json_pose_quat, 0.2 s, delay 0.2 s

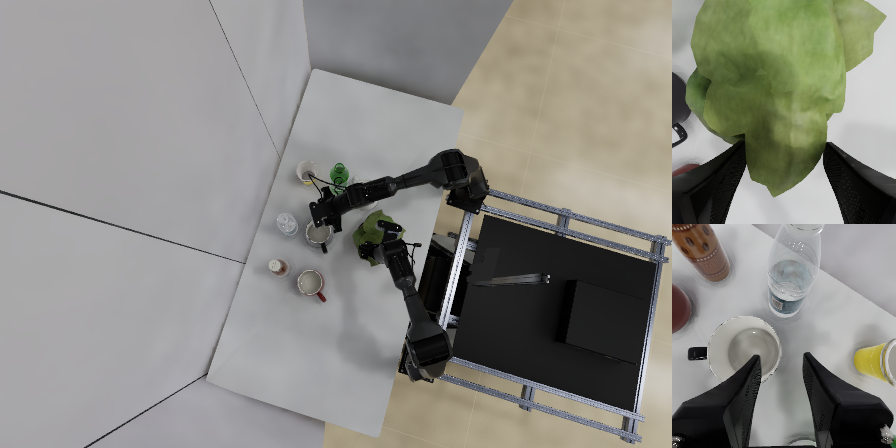R 448 -35 128, 48 25 -84, 57 -82 8, 38. L 233 23 102, 12 0 -99, -99 -3 -12, 68. Camera 313 180 1351, 6 -17 -98, -95 -32 -1
{"right": {"position": [0.448, -0.035, 0.128], "rotation": [0.047, -0.911, -0.300, -0.278], "gripper": 0.038}, "left": {"position": [0.233, 0.023, 0.102], "rotation": [0.040, -0.717, 0.695, -0.044], "gripper": 0.068}}

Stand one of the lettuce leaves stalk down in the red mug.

{"right": {"position": [0.438, -0.015, 0.148], "rotation": [0.103, -0.897, -0.317, -0.291], "gripper": 0.043}, "left": {"position": [0.231, 0.024, 0.125], "rotation": [0.031, -0.717, 0.691, -0.086], "gripper": 0.067}}
